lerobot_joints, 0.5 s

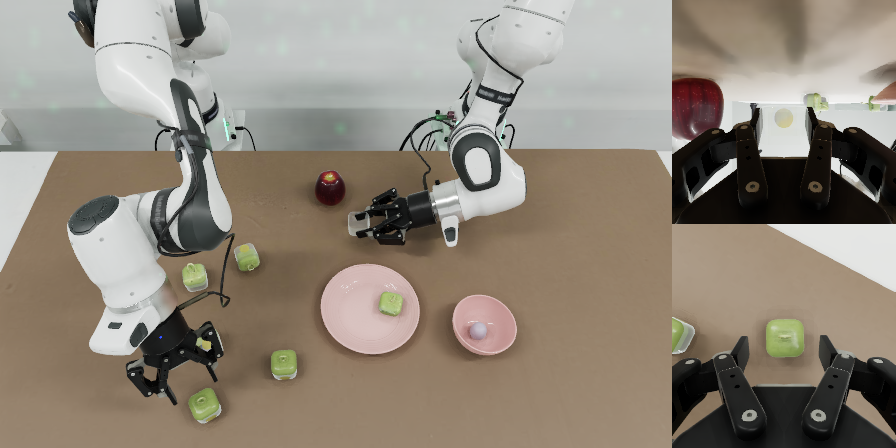R joints 8 36 -2 -87 20 146 -36, 798 -275 91, 39 25 -89, 50 -87 -2, 68. L joints -8 14 -19 -136 -94 126 -35, 437 26 52, 0 -92 -40, 100 0 -1, 45. Camera 1042 -65 880, -59 3 -81, 3 100 2
{"right_j1.pos": 7.9, "right_j2.pos": 35.7, "right_j3.pos": -1.6, "right_j4.pos": -86.9, "right_j5.pos": 20.4, "right_j6.pos": 145.8, "right_j7.pos": -36.2, "right_grip.pos": 77, "left_j1.pos": -8.0, "left_j2.pos": 13.6, "left_j3.pos": -19.4, "left_j4.pos": -135.5, "left_j5.pos": -94.4, "left_j6.pos": 125.6, "left_j7.pos": -34.8, "left_grip.pos": 51}

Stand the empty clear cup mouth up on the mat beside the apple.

{"right_j1.pos": 8.6, "right_j2.pos": 37.4, "right_j3.pos": -1.9, "right_j4.pos": -84.9, "right_j5.pos": 19.9, "right_j6.pos": 146.9, "right_j7.pos": -35.6, "right_grip.pos": 77, "left_j1.pos": -7.2, "left_j2.pos": 13.8, "left_j3.pos": -19.9, "left_j4.pos": -135.3, "left_j5.pos": -94.4, "left_j6.pos": 125.6, "left_j7.pos": -34.5, "left_grip.pos": 22}
